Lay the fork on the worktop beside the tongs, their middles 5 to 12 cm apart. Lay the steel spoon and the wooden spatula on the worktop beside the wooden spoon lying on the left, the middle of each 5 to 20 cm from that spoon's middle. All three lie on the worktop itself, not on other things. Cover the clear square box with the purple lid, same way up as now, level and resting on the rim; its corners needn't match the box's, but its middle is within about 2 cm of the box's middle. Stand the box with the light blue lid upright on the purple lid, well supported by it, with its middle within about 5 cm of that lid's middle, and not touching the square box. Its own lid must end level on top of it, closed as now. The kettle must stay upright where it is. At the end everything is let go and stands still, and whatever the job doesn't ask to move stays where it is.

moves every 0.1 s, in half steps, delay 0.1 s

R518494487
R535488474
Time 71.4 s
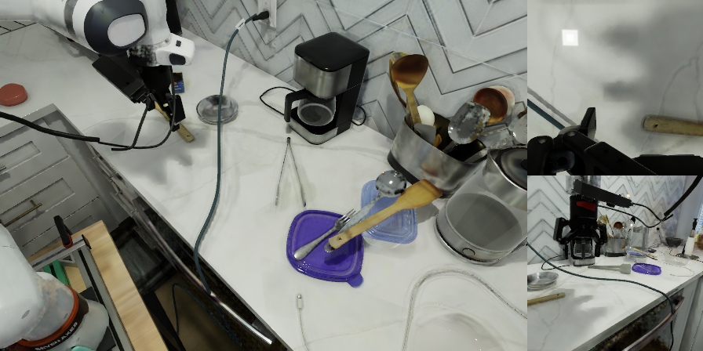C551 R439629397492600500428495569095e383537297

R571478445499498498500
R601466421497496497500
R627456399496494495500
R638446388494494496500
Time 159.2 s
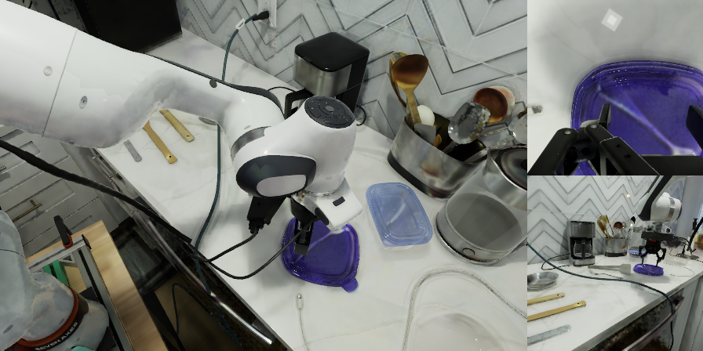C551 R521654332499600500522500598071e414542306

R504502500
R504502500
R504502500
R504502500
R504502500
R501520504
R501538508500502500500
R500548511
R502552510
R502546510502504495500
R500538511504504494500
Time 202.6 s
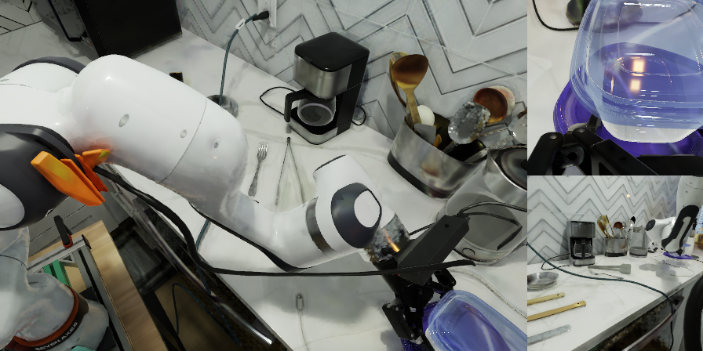C551 R579645280557552436425499434086e440556310

hold
R501496502
R499496503
R496496501
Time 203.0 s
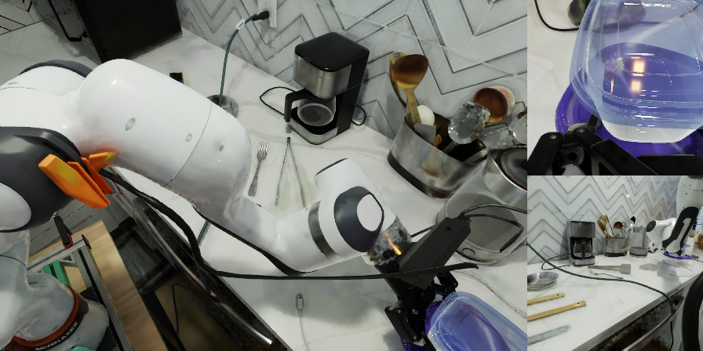C551 R580646279557552436426500433086e441557310

R496498501
R496498501
R496498501
R496498501
R496498501
R496498501
R494498502499500503514
R494498502499500503510
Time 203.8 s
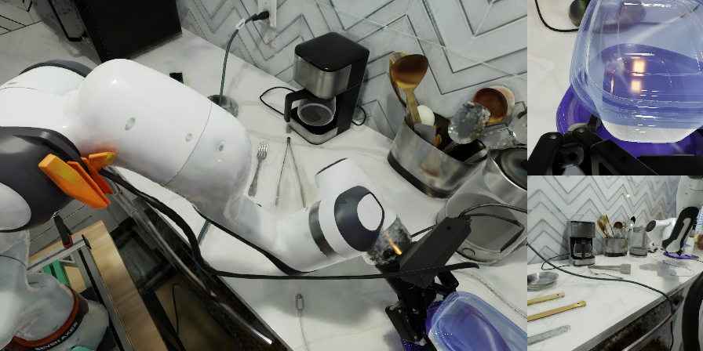C551 R580645279557552436426500433086e441557310

R482488515499500503510
R472476528499500503505
R451460546
R430448558
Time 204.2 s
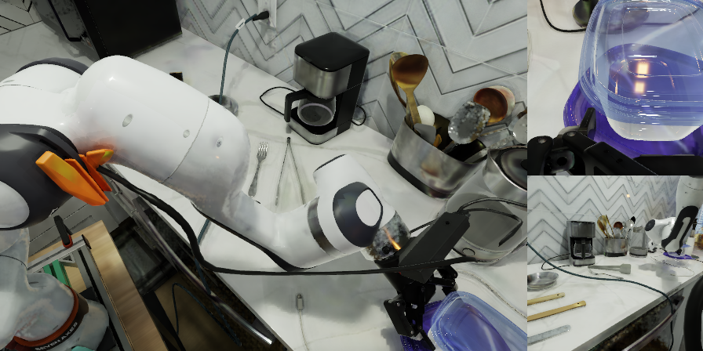C551 R580644282558551437426501432095e439556311

R421448557
R419450552
R429462538500504504500
R437474526500506506500
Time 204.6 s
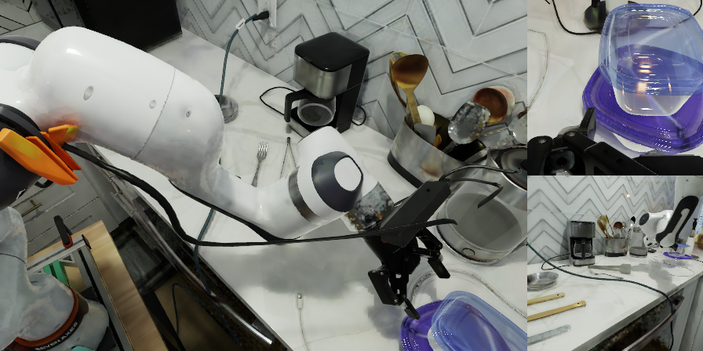C551 R573636292560550438427501431095e432551311

R447484513500506506500
R456490508500506506500
R467496502498504507500
R473500497498504507500
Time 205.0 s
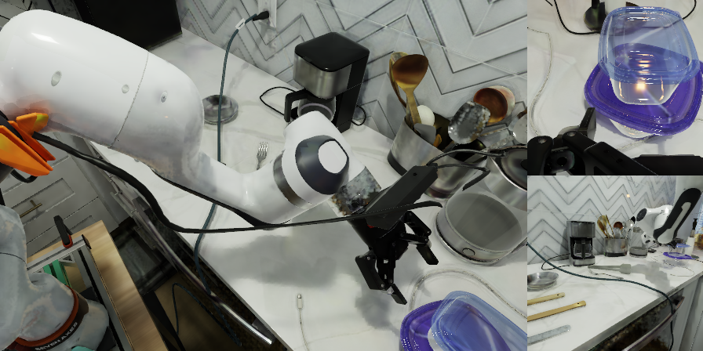C551 R569632296560551438427502432095e427548310

R476502494498504507500
R478504493498506505500
R481502494498506505500
R481502494498506505500
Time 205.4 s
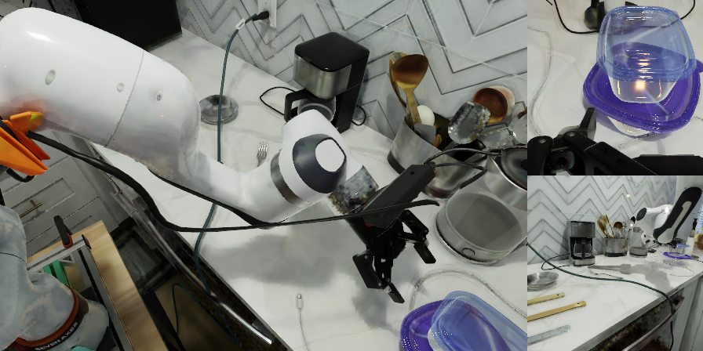C551 R568632296559551437427502432095e427547310

R484502497
R489500498
R495500498
hold
